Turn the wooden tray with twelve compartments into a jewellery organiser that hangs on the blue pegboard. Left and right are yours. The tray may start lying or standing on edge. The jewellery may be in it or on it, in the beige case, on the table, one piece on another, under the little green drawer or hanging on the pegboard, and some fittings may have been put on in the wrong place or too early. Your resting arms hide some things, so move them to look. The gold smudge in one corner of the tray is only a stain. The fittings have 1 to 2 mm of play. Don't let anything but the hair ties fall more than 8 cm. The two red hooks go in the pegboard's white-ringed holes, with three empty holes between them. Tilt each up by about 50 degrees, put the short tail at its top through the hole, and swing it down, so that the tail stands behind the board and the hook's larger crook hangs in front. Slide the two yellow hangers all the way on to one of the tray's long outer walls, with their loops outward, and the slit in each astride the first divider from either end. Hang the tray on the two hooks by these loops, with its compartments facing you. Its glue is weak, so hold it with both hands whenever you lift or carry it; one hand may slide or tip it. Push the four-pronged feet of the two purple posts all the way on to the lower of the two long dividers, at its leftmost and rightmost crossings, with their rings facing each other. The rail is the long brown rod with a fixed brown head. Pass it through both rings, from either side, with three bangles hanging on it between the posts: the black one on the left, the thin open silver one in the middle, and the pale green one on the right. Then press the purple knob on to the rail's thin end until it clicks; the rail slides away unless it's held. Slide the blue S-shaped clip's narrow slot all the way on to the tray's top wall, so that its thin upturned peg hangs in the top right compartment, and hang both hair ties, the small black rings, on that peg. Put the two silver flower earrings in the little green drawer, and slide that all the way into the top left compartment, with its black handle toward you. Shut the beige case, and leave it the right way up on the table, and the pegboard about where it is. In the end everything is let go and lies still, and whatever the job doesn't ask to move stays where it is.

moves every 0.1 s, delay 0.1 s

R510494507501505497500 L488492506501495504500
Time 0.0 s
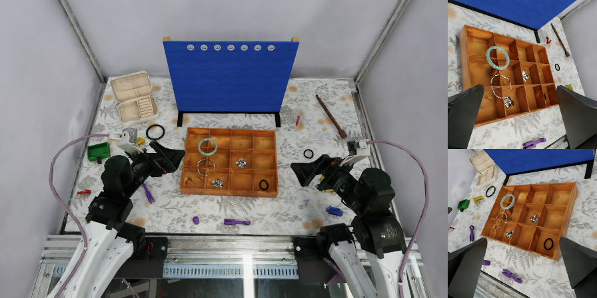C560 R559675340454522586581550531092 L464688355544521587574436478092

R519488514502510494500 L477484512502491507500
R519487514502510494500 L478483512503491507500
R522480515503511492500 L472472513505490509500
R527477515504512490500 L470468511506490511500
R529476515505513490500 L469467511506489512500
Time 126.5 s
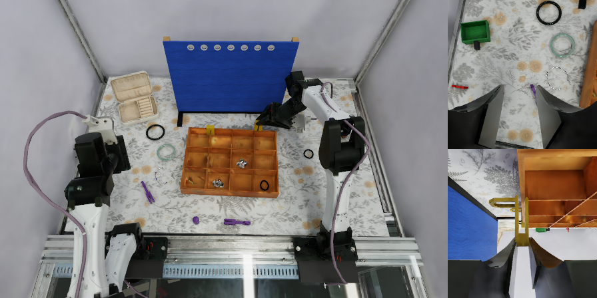C560 R536721404450586504494501400014 L423690353486558580599502516042

R499496499
R499496499
R499496499
R499496499
R498497499
R497498499
R497498499
R498498499
R499498499
R499498500
R499498500
R499498500
R500498500
R500498500
R500498500
R499498500
R499498500
R500498500
R500498500
R499498500
R499498500
R499498500
R500498500
R500498500
R500498500
R499498500
R500498500
R500498500
R500498500
R499498500
R499498500
R499498500500499501490
R498498500
R498498500
R498498500
R498498500
R499499500
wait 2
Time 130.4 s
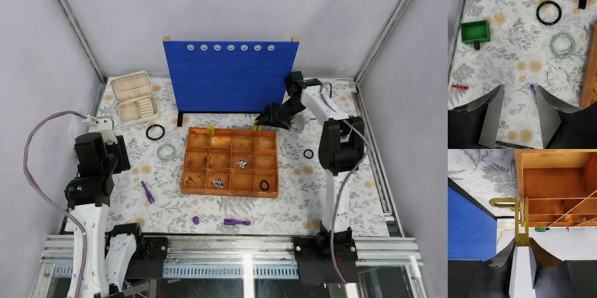C560 R535720403449586504494501400014 L423690353486558580599502516042

hold
R497501500
R495503501
R494504501
R493505501
R492507503
R494508504
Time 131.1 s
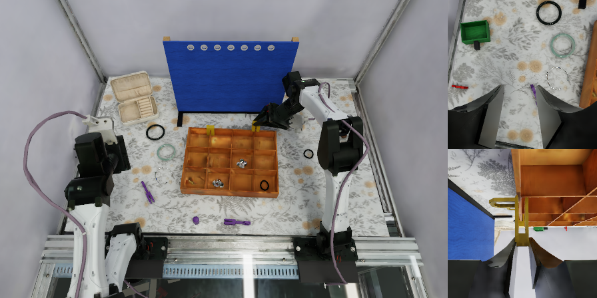C560 R533720403449586503496501400014 L423690353486558580599502516042

R496510504
R499513505
R501515504
R501518503
R502521502
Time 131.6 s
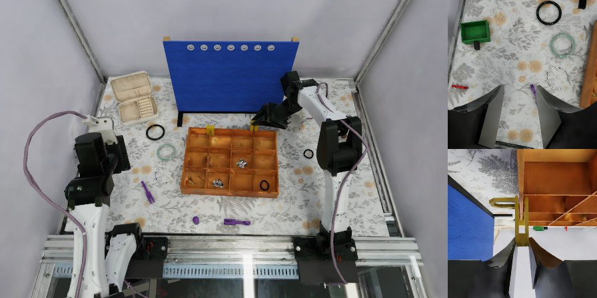C560 R532721403449586504496503400014 L423690353486558580599502516042

R502522501
R502521501
R502521502
R503524501
R504526501498501498490
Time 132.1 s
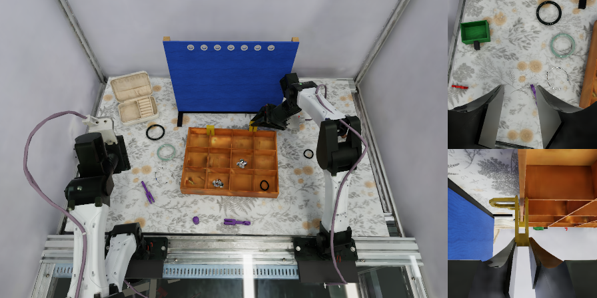C560 R531722404447585504496503400014 L423690353486558580599502516042

R505529501497501498490
R506532500497502497490
R507534500497502496490
R508537500497502496490
R500500500500500500490
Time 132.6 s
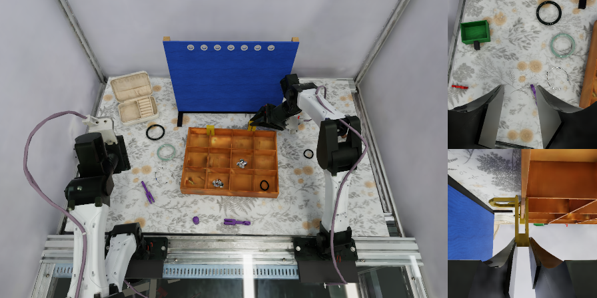C560 R530722404443582505497504400014 L423690353486558580599502516042

R500500500500500500490
hold
R502502501
R502494500
R502487500
R515481499499501497490
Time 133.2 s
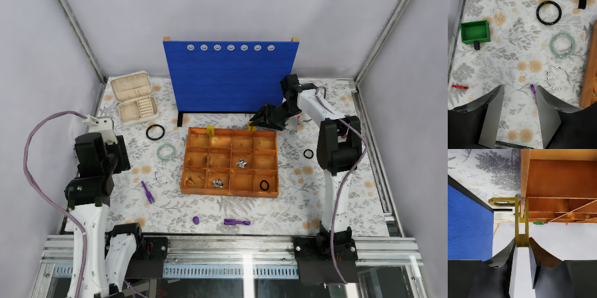C560 R530721404443582504497503400014 L423690353486558580599502516042

R529477499499501495490
R531482498499502495490
R540483497499502494490
R544483496499502493490
R540480496500501493490
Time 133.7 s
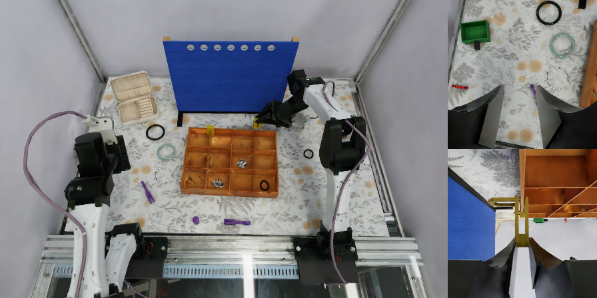C560 R538717403444583502495499400014 L423690353486558580599502516042

R535479496501500493490
R524484495501500494490
R516488495501499495490
R505496497502500496490
R498500499503500497490
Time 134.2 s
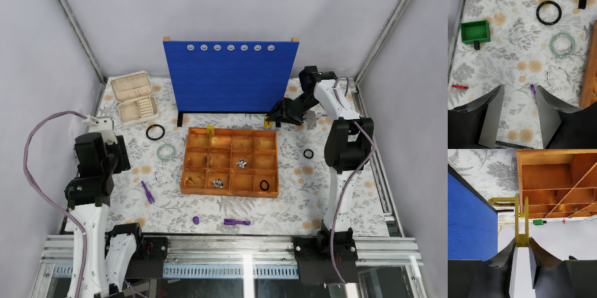C560 R545713403447585501495498400014 L423690353486558580599502516042

R498501501503500497490
R495504501503501497490
R494503502503501497490
R494505502503502497490
R495504503502502497490
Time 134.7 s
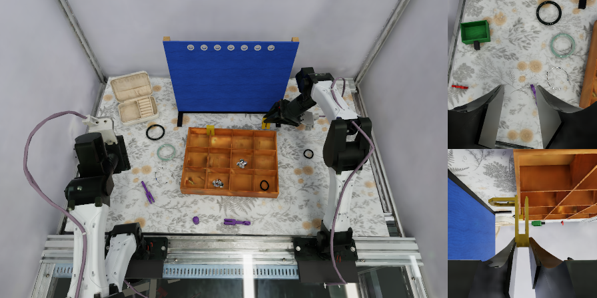C560 R542715402447585500497498400014 L423690353486558580599502516042

R498503503502502497490
R499503503502502497490
R498504503502502497490
R497506503502502497490
R498506502502502497490
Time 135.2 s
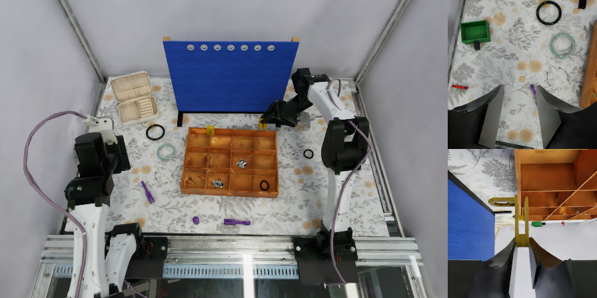C560 R539716403447585501497499400014 L423690353486558580599502516042

R501505502501502497490
R504503503501502497490
R505502503502502497490
R505502503502502497490
R505502503502502497490
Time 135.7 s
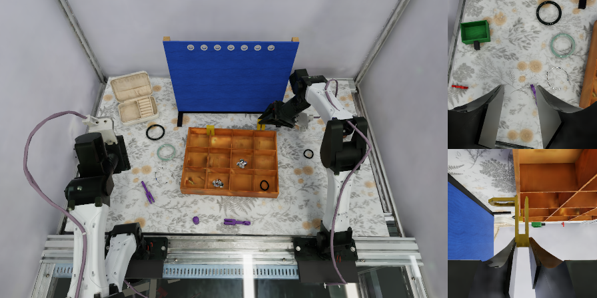C560 R538717403447585501497499400014 L423690353486558580599502516042

R505502502501502497490
R505502502501502497490
R504501501501502497490
R504501501
R503500501
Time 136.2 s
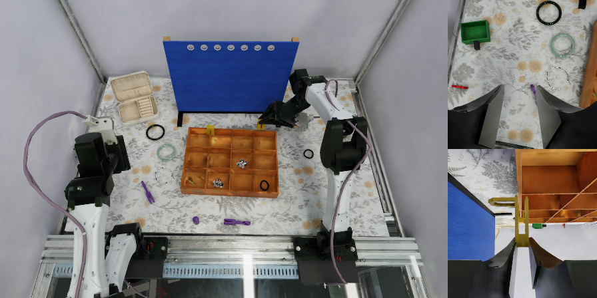C560 R539718403448586502496500400014 L423690353486558580599502516042

R503499501
R503499501
R503499501
R503499501
R503499501
R503499501
R503498501
R502497501
R502497501
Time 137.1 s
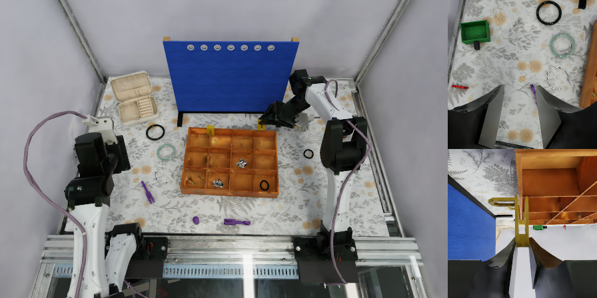C560 R539719403449586502495499400014 L423690353486558580599502516042

R502497500
R502497500
R502497500
R502497501
R502497501
R502496501
R501496501
R499498501501501501490
R496499501502502502490
R494500502502502503490
R492499502502502505490
R489495504504501506490
R490494503503501505490
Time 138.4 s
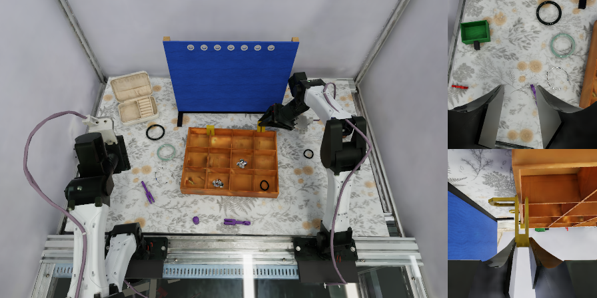C560 R538722403449586503493499400014 L423690353486558580599502516042

R492492502503500504490
R494490502503500504490
R495490501502500504490
R496490500502500503490
R496490500501500503490
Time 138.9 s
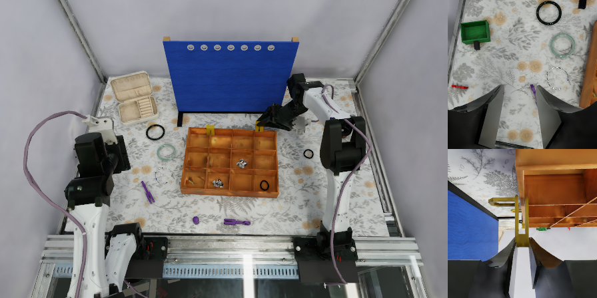C560 R537722404448585504493500400014 L423690353486558580599502516042

R496490500502500503490
R496490500502500503490
R496490500502500503490
R496490500501500503490
R496490499501500503490
R497492499
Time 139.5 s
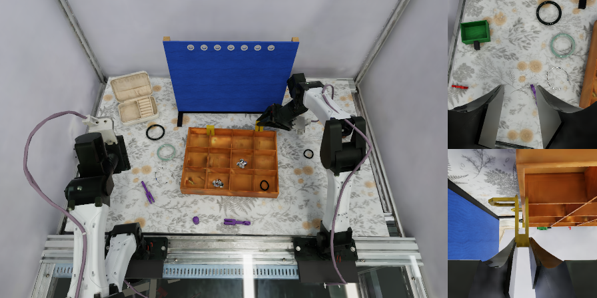C560 R537722404447585505492501400014 L423690353486558580599502516042

R497493499
R497494499
R497494499
R498494499
R498495500
R498496500
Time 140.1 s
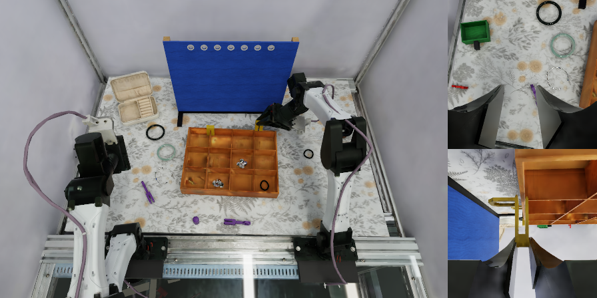C560 R537721404446584505492501400014 L423690353486558580599502516042

R498497500
R498496500
R498497500
R499497500
R499497500
R499497500
R499497500
R499497500
R498498500
R497499500500498501490
R497500500
R498500500
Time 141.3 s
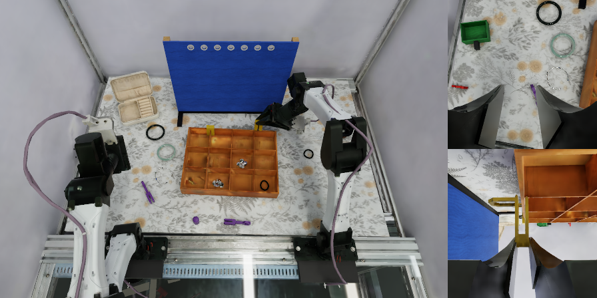C560 R536720404445583505492501400014 L423690353486558580599502516042

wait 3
R497503501
R495505501
R493506501
R492508502
R492510503500499500490
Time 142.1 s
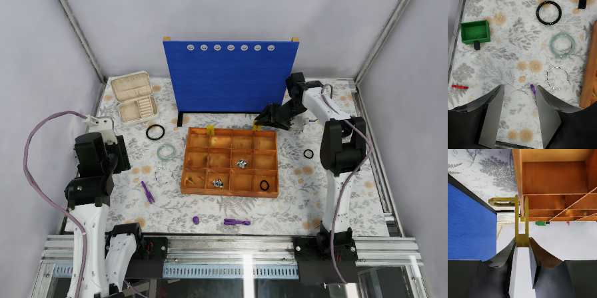C560 R534720403445583504494501400014 L423690353486558580599502516042

R492512505
R495514505
R498517505
R500519505
R502522503
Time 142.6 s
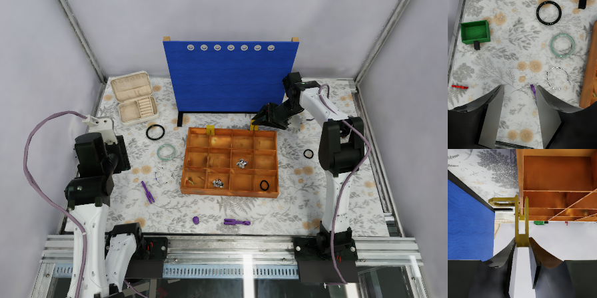C560 R532719404444583506496504400014 L423690353486558580599502516042

R502526502497501500490
R502529501496501500490
R502529500496501499490
R503529501496501499490
R503530501496501499490
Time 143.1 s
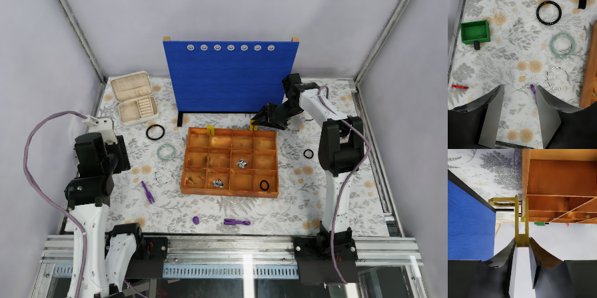C560 R532721404444582507496505400014 L423690353486558580599502516042

R503531500496501499490
R503532500496501499490
R504534499495501499490
R505536499495501497490
R506539499494501496490
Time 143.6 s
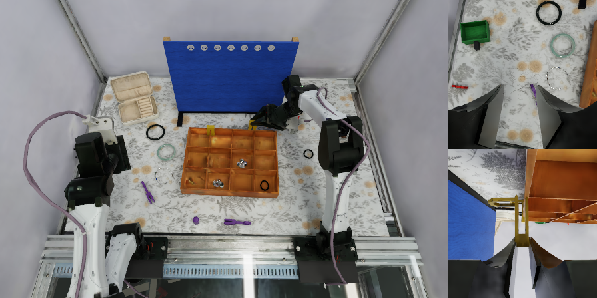C560 R531722405441581508496507400014 L423690353486558580599502516042

R507542499494501496490
R507543498494501496490
R508546498494502495490
R509549497493502494490
R500500500500500500490
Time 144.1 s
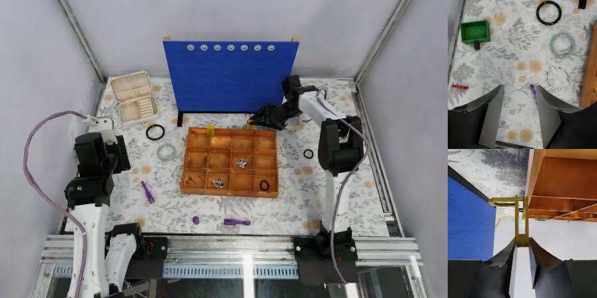C560 R530723406440579509496508400014 L423690353486558580599502516042

R500500500
R500495500
R500496500
R500496499
R500490499
R500484499
R501474498500500500490
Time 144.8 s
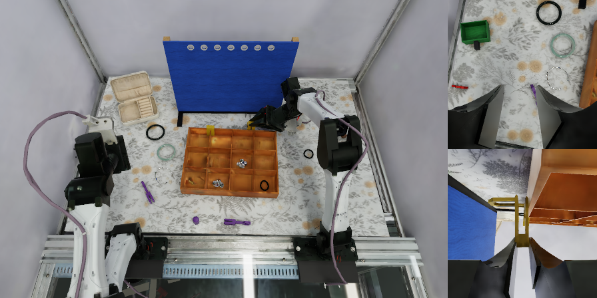C560 R530724406440580508496507400014 L423690353486558580599502516042

R502466498
R506463495498501498490
R509463493495502496490
R511471491493503495490
R513480490492503495490
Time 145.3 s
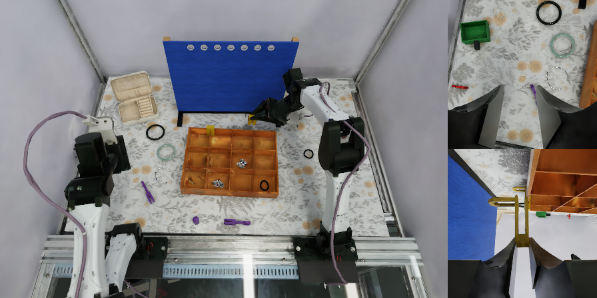C560 R530712406440580508496506400014 L423690353486558580599502516042

R512492491493503495490
R511498493495503495490
R509506497497503496490
R509509500499503496490
R509512502499503496490
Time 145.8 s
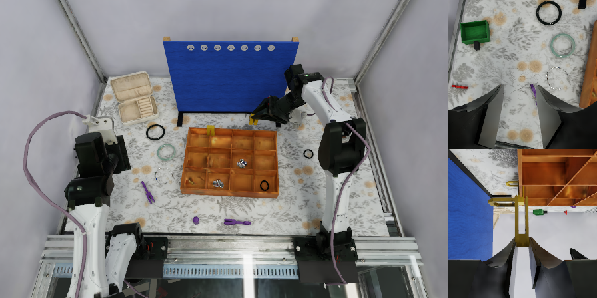C560 R531710403441581503496501400014 L423690353486558580599502516042

R509514502500503496490
R508514504500503497490
R508515504500503497490
R508514505501503497490
R508514505501503497490
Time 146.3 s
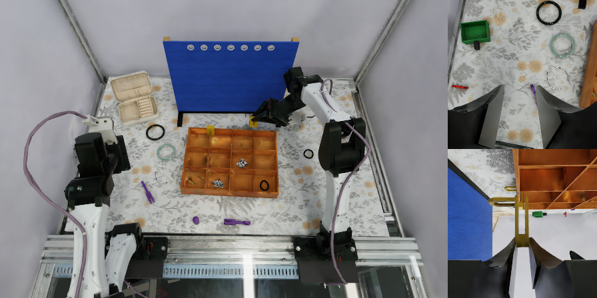C560 R531713402442581503496500400014 L423690353486558580599502516042

R508512504500503497490
R508508504501503497490
R508506504501503497490
R508507504500503497490
R508505504500503497490
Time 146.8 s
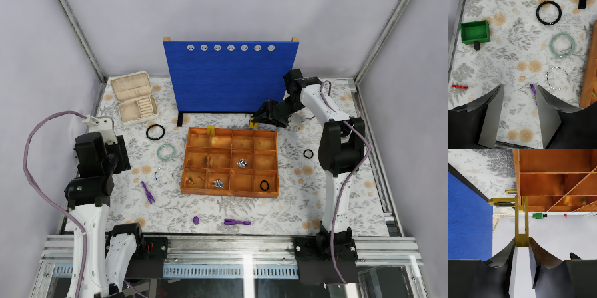C560 R531715402442581503496501400014 L423690353486558580599502516042

R508505504500503497490
R508505504500503497490
R508505504500503497490
R508505504500503497490
R508505504500503497490
R506504503500502497490
R505504502
R504503501
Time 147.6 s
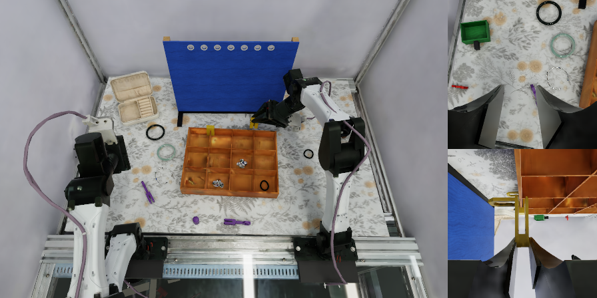C560 R532715403444582504495501400014 L423690353486558580599502516042

R503502501
R503502501
R503502501
R502501501
R503501501
R502501500
R502501500
R502501500
R502501500
R502501500
R502501500
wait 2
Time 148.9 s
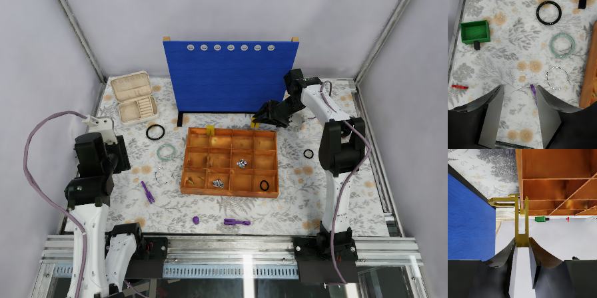C560 R533716403444583504494501400014 L423690353486558580599502516042

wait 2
R500503500
R500506501
R501508502
R501509503
R501507503
R500507502
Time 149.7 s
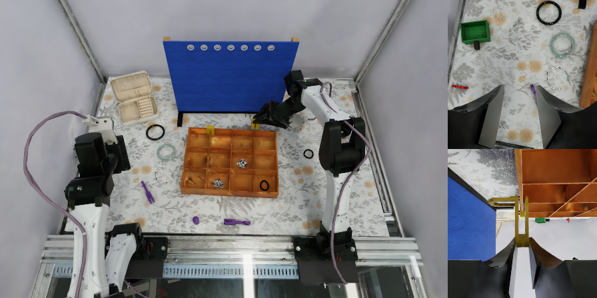C560 R533717403444583504494501400014 L423690353486558580599502516042

R500506501
R500506501
R500505500
R500505500
R500505500
R500505501
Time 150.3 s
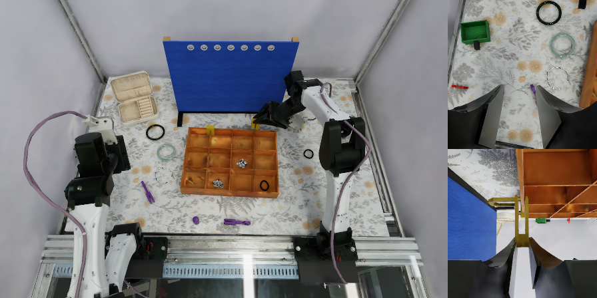C560 R533718403444583504493501400014 L423690353486558580599502516042

R500504501
R500504501
R500504501
R500503501
R500504501
R500504501
R500503501
R499504501
R499504501
R499503501
R500504501
R500504501
R500504501
R499503501
R499503501
R499504501
R499503501
R499505501
R499507501500499501490
R499507501
R499507500
R499506499
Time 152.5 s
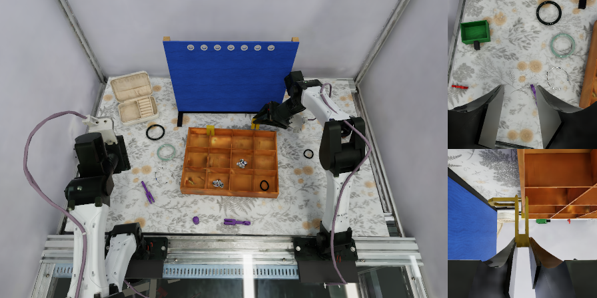C560 R533718404444583505493502400014 L423690353486558580599502516042

R499505499
R499505499
R499504499
R499504499
R499504499
R499504499
R499504499
R499504499
R499504499
R499504499
R498504499
R498504499
R498504499
R498504499
R498504499
R498504499
R499504499
R499504499
R499503499
R499502499
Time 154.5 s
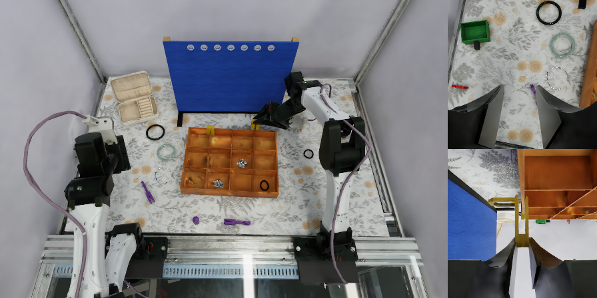C560 R533719404444583505494501400014 L423690353486558580599502516042

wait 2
R499504500
R499507500
R499508500
R499510500
R499510501
R499508501
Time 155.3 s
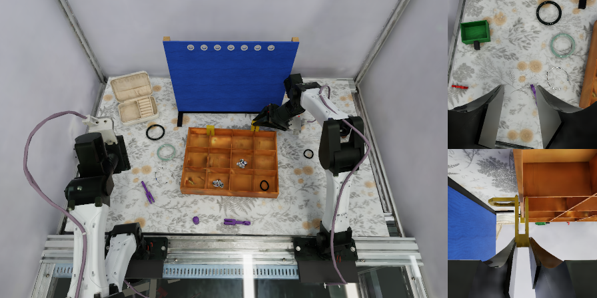C560 R533722403444583504494501400014 L423690353486558580599502516042

R499508501
R498509501
R498508501
R498509501
R498509501
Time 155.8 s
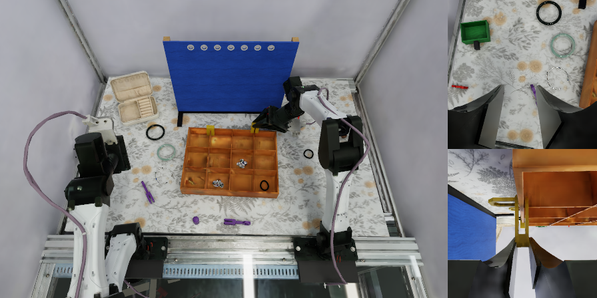C560 R533725404444583504494501400014 L423690353486558580599502516042

R498508501
R498509501
R498509501
R498509500
R498509500
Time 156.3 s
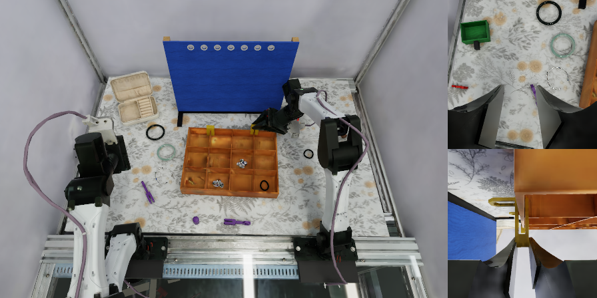C560 R533728404444583504494501400014 L423690353486558580599502516042

R498509500
R498508501
R499509501
R499509501
R498509501
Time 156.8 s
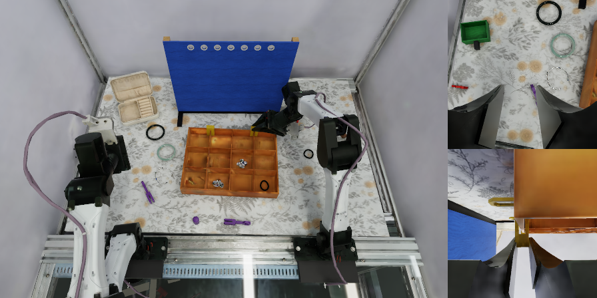C560 R533731404444583504494501400014 L423690353486558580599502516042

R498509501
R498509501
R499510500
R499513500
R499515501
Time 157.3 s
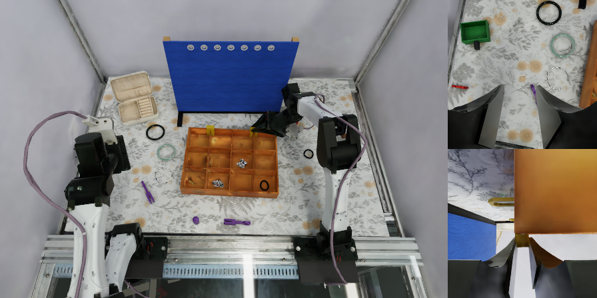C560 R533732404442581504494501400014 L423690353486558580599502516042

R500517501
R500500500500500500490
hold
hold
hold
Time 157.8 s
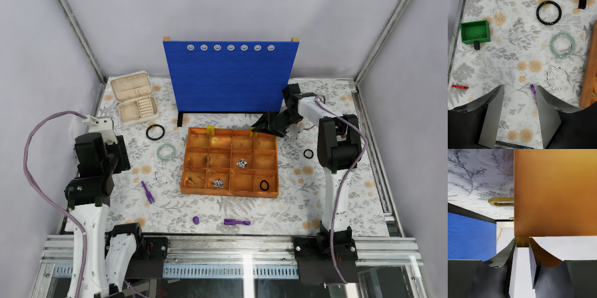C560 R533732404441581504494501400014 L423690353486558580599502516042

R500501500500500499534 L511496510500506499506
R500501500500500499534 L522493520500512499506
R500501500500500499529 L528490526501515499505
R502494500 L535484531503519499500
R504488500 L537479532505519500500
R506483499 L537477531506519500500
